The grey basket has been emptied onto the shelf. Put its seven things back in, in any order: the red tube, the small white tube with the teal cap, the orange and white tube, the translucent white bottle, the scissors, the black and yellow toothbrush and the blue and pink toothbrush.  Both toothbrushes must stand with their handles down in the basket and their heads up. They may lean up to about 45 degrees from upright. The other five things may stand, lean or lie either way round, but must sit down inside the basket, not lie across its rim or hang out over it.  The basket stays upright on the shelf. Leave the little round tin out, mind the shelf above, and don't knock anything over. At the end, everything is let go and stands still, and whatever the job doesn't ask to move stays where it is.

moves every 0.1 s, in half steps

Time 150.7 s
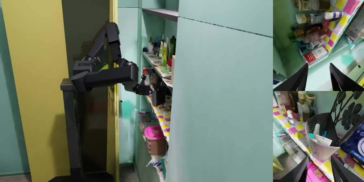C520 R525660685559542569579484441042e489589596 L501641749563557553447581475040e449552763

R570550449493484505500
R565536457495490503500
R565536455495490505500
R559544458497482510500e505508505
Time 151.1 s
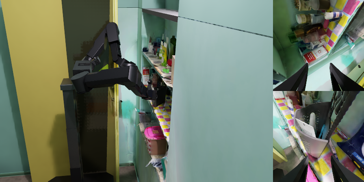C520 R532666681546546576588487455042e488590593 L501641749563557553447581475040e449552763

R563540454495492507500e508506511
R559538452489492507500
R535530471493480509500
R536532471493484509500
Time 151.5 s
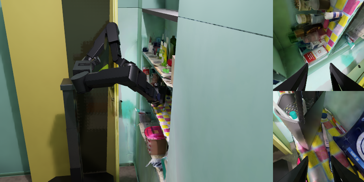C520 R541672673531552580594493468042e489591595 L501641749563557553447581475040e449552763

R537528469491490507500
R527522478491492505500e516502531
R520518485493492507500e516500533
R514516486493492507500
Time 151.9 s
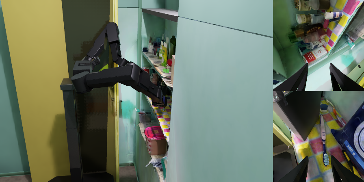C520 R544675668522557579597496476042e492592599 L501641749563557553447581475040e449552763

R518506490
R514512490495498503500
R503518492495494507500e512502528
R509518491495494505500e514504532
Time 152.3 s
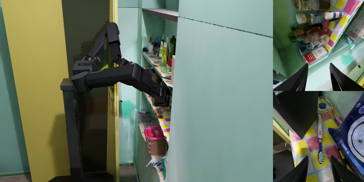C520 R547675666518559578598498479042e493592602 L501641749563557553447581475040e449552763

R509514491493496505500
R509508495
R502510500
R495510503
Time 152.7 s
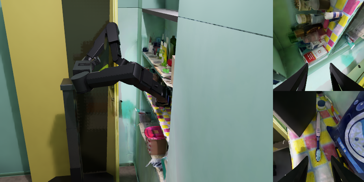C520 R548675665517561578598498480042e494592604 L501641749563557553447581475040e449552763

R495510503
R495510503
R495510503
R495510503
R496508501
R498504500
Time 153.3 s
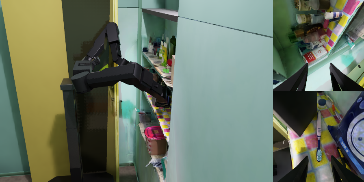C520 R548676666516561577598499480042e494592605 L501641749563557553447581475040e449552763

hold
hold
R502514516500500500483
R504528531500500500483
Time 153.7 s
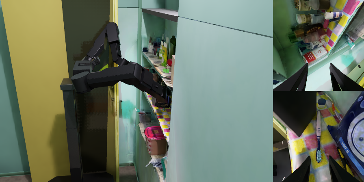C520 R548678667517562577598499480029e495593606 L501641749563557553447581475040e449552763

R500522528502498500492
R503516525
R513508522e510504530
R510508530502502498500e511502538
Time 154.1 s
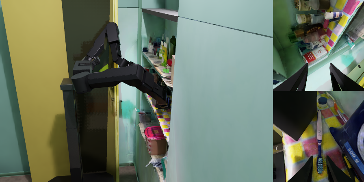C520 R549682672516560578598500479025e497596610 L501641749563557553447581475040e449552763

R501512518
R503508508
R505512507
R505512511
